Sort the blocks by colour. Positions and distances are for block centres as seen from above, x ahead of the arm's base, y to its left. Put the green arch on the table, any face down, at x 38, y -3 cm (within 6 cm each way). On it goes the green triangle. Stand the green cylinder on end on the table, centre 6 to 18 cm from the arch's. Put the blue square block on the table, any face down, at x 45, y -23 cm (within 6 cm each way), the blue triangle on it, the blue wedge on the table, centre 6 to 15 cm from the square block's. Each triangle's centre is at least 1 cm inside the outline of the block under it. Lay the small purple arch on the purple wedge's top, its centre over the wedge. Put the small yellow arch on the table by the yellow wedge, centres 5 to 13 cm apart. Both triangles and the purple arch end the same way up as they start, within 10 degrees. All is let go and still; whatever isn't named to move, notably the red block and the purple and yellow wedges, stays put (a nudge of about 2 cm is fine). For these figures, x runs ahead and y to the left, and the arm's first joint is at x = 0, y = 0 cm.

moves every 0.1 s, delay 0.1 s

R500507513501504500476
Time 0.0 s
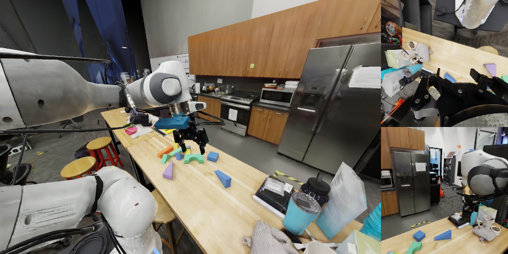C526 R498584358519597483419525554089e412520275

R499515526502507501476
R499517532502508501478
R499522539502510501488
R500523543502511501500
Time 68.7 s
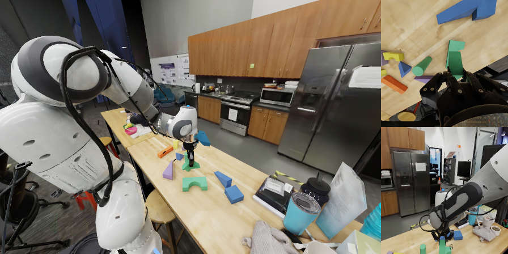C526 R494636398499600499510499400035e433504323

R513543501501509498490
R511536503501507499490
R508533506501504499490
R507529509
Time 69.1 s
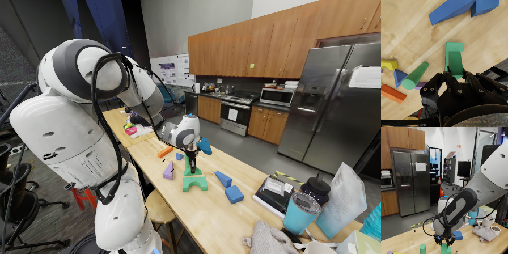C526 R496646395498600499503500400035e441504328

R506527509
R505524509
R504518509
R504515510
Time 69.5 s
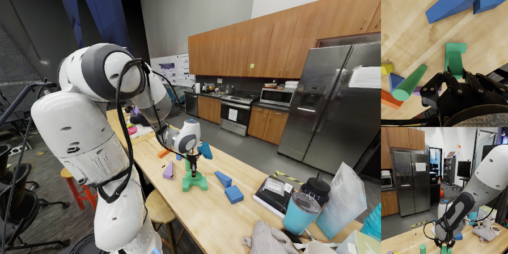C526 R497652395498600499503499400035e448504331

R504513510
R504513510
R504514510
R504514510
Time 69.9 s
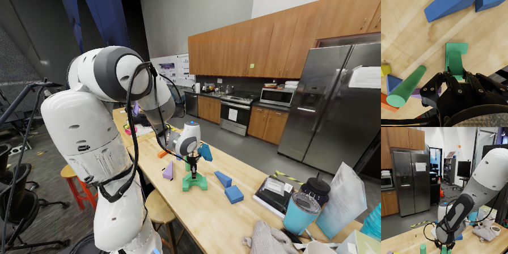C526 R497655395499600499503499400035e452505332

R504515510
R504512510
R504509510
R504506510
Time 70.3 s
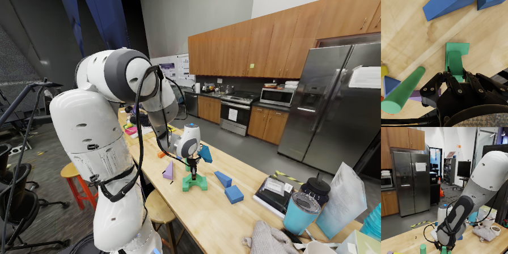C526 R497657395499600499503499400035e455506334

R505504510
R504503509
R503502507
R503501505
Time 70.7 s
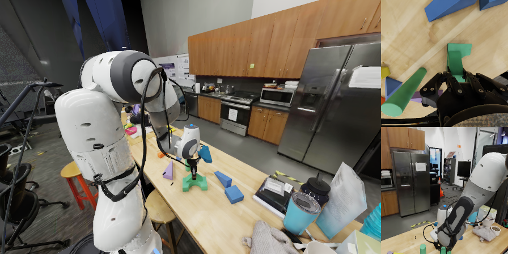C526 R497658397500600500502500400035e457506334

R502500502
hold
hold
hold
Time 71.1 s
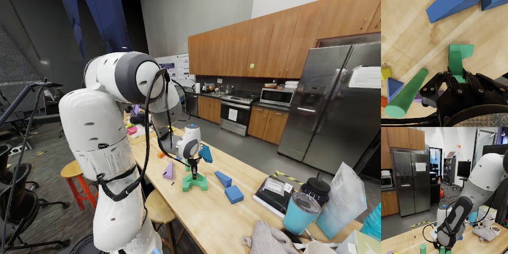C526 R498658398500600501502501400035e458506335

hold
R499499499500500500531
R499499499500500500531
R499499499500500500531
R499499499500500500523
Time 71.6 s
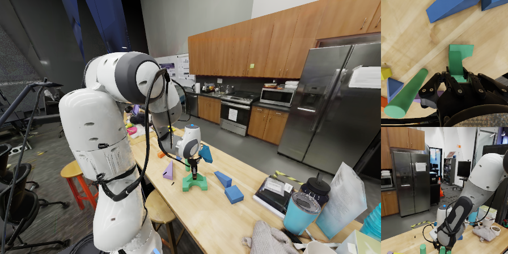C526 R498658398500600501502501400055e458506335

R499499499500500500514
R499499499500500500506
hold
hold
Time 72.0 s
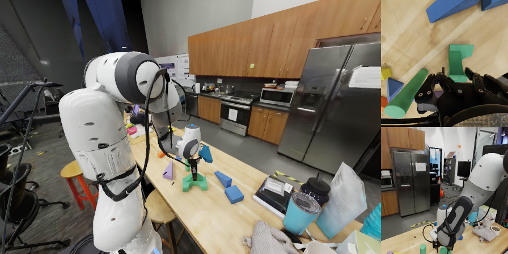C526 R498658398500600501502501400065e458506335

hold
hold
hold
hold
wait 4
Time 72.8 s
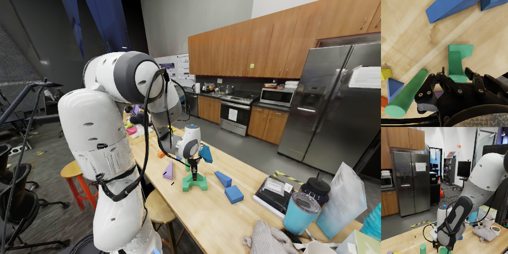C526 R498658397500600501501501400065e458506335

hold
hold
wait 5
R499483498
R497466495
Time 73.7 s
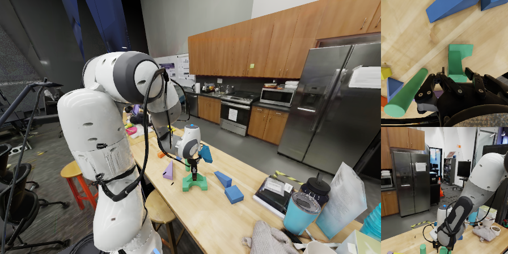C526 R497657398499600502501502400065e453505333

R497447495499505499500
R498434496498510498500
R498431502498517498479
R498432507499522498479
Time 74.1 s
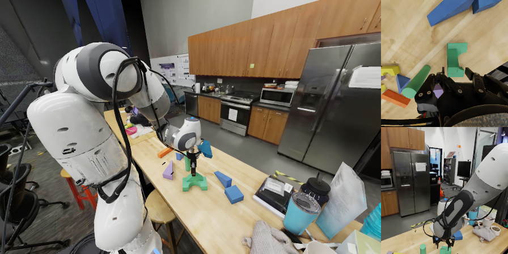C526 R497641398499600501491501400058e440504327

R498441519499526499482
R497450529499529500491
R496465539499529501500
R496477546499528502500
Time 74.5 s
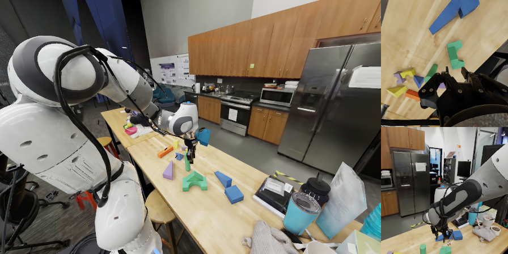C526 R495627404502600502469503405044e430504323

R498488540498523502500
R500498541498522503500
R504504543497523503500
R506507538497520503500
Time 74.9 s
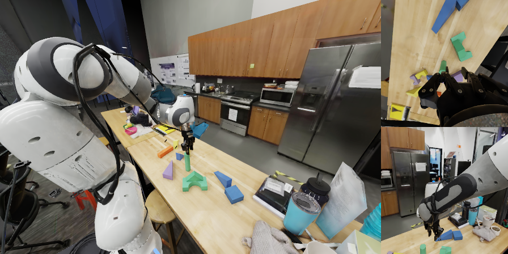C526 R492623416502600503450504414044e433504326

R506509543497521503500
R506511546498523502500
R506510542498521502500
R505511546499522502500
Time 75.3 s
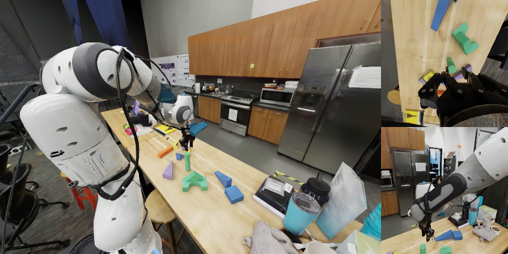C526 R490625427502600501434502425044e443504332

R506512549499523502500
R507511544499520502500
R505512548500521502500
R504513550499523502500
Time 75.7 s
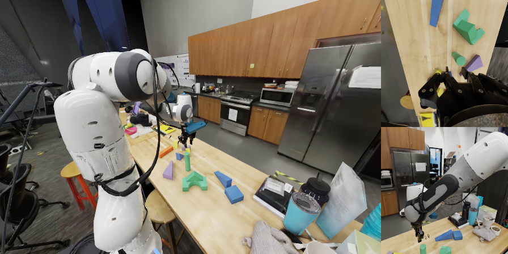C526 R489627440501600502420502441044e456507339

R504512544499521502500
R504515545498522502500
R506518546498523501500
R508518540498521500500
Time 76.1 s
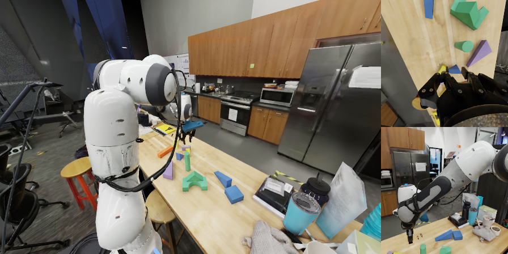C526 R487629450500600502411501455044e464511345

R508523541498522500500
R509528542497523500500
R510526536497521500500
R511533535497522500500
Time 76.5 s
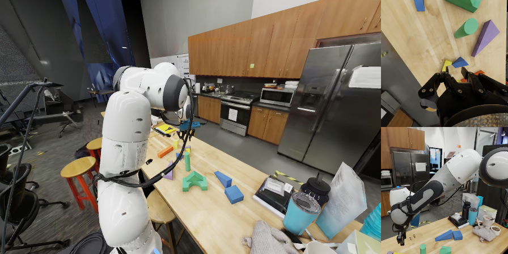C526 R485633461499600502404500473044e470517353

R512537532497522499500
R513537528497521499500
R513537522497516499500
R513534517498511498500
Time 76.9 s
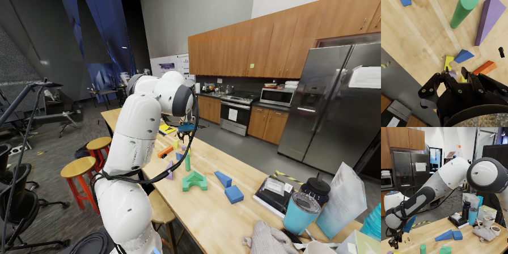C526 R484641468498600501400498490044e474524361

R514530512498508498500
R514527510499506497500
R514523509499505497500
R514521509500505497500
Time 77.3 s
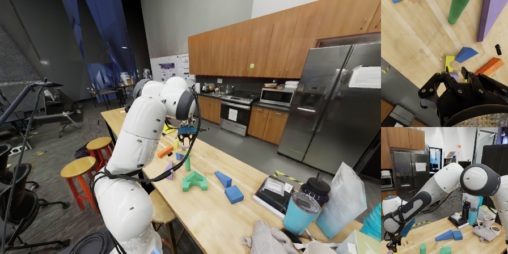C526 R484647470498600500400497495044e475528365

R514520509500505497500
R514520509500504497500
R514521509500504497500
R514519508501504497500
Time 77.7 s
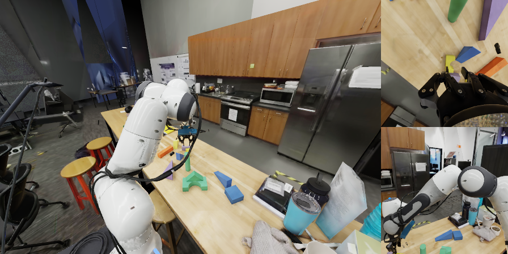C526 R484650470497600499400497496044e476529366

R514517507501504497500
R514514506501504497500
R514512506500503496500
R513511506500503496500
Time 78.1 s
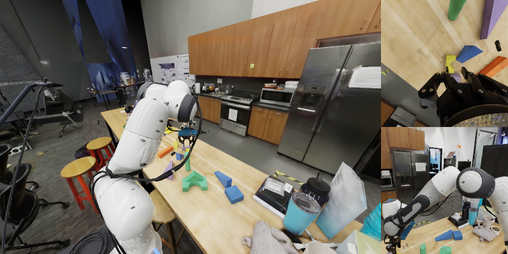C526 R485652471498600500400498497044e477531367

R513511505500503496500
R510510504500503498500
R507508503
R504504503
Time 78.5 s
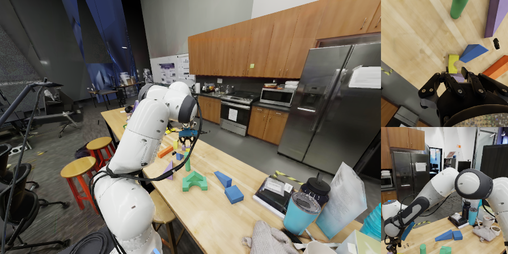C526 R487654472500600500400500499044e477532368

R502500502
R500498501
R499497499
R499498498
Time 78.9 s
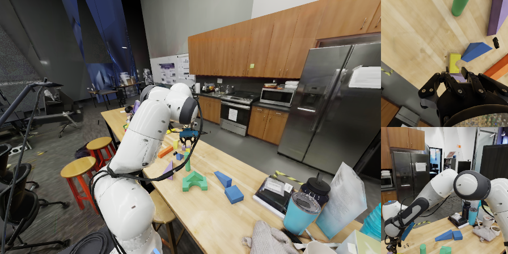C526 R488654473500600500400500500044e478533369

R499499498
R500499497
R500499497
R500499497
R500499497
R500499497
R500511499500500500506
R500524500500500500506
R500533500500500500505
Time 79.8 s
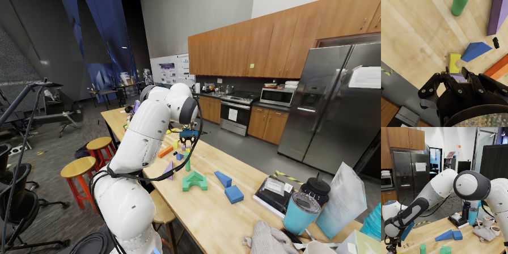C526 R488655472500600499400500500051e478534370

R499539502
R498537503
R498532504
R499526505
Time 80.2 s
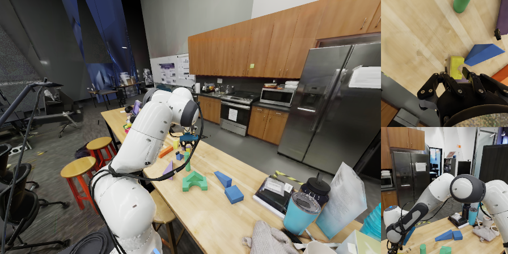C526 R488665471500600499400500499051e479537372

R500521506
R500515507
R500510507
R500506507
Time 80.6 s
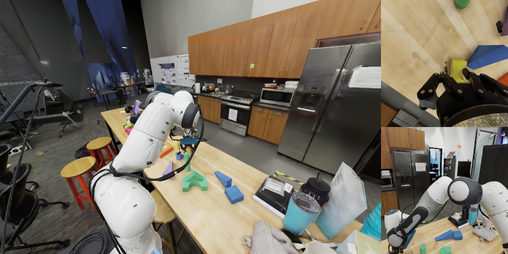C526 R488670471500600499400500499051e479540373

R500503506
R500503505501500500460
R500504505501500500460
R500504505501500500460
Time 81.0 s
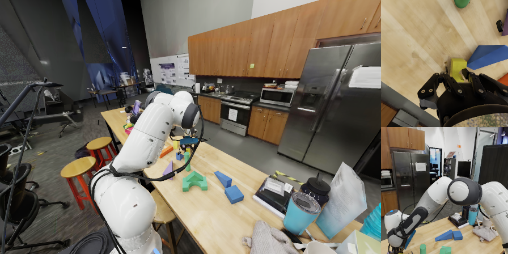C526 R488670471500600499400500499039e479540374

R500504505501500500462
R500493502501500500471
R499483499501500500475
R499466499501500500475
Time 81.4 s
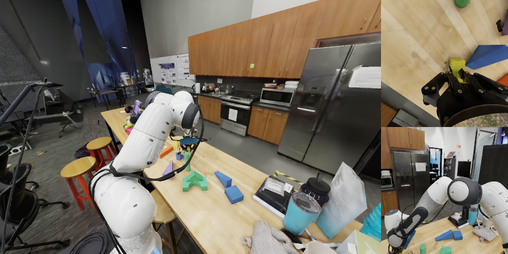C526 R488669471500600499400500499025e479539373

R498451498501500500475
R496458495
R495471490
R494486487497500502490
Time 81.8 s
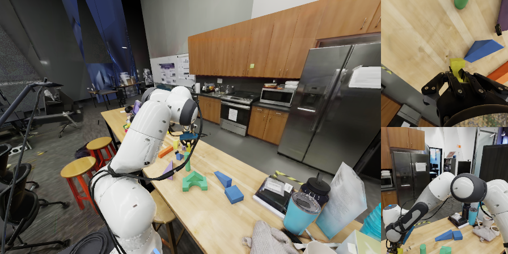C526 R489658474503600502400503500025e477535371

R494496486497500503490
R496499490498499503490
R498499494
R499498498
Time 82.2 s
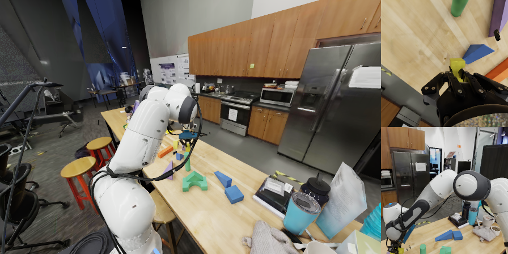C526 R487657471500600500400500500025e477533369

R500497500
R499498502
R500498502
hold
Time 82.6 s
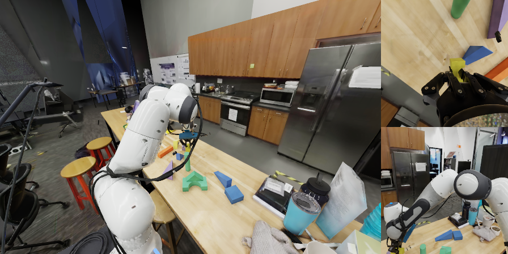C526 R487657470500600500400500499025e477532369

hold
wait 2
R498498516500504500490
R496495530500507500490
R497496530500506499490
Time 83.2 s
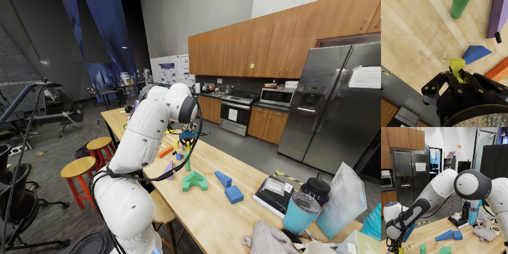C526 R487655472500600500400500500025e477533369

R495498540500508499490
R496502546500510499490
R496503551500512500490
R496506556500513500490
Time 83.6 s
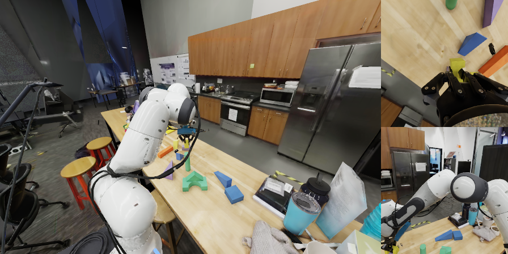C526 R485651481500600500400500506025e475537374

R497508559500513500490
R497510559499513499490
R498520558500513499490
R498530556500512499490
